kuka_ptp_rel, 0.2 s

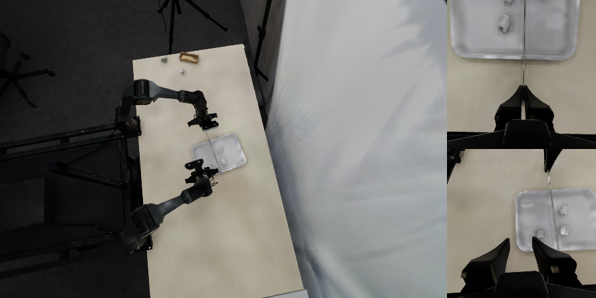R joints 22 121 -86 35 61 -94, 354 -40 95, -10 48 -87, 99 16 -3, 43. L joints -5 122 -87 -22 58 88, 412 208 45, 5 -31 -95, -99 -17 1, 2. Camera 432 -265 1200, 5 28 -96, 98 -18 0

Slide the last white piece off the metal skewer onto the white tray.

R: PTP_REL {A1 -0.20, A2 -1.41, A3 1.76, A4 0.08, A5 -0.13, A6 -0.39}
R: GRIP(43.6)
L: PTP_REL {A1 -0.63, A2 0.85, A3 -0.05, A4 -0.26, A5 -1.12, A6 -0.05}
L: GRIP(0.0)
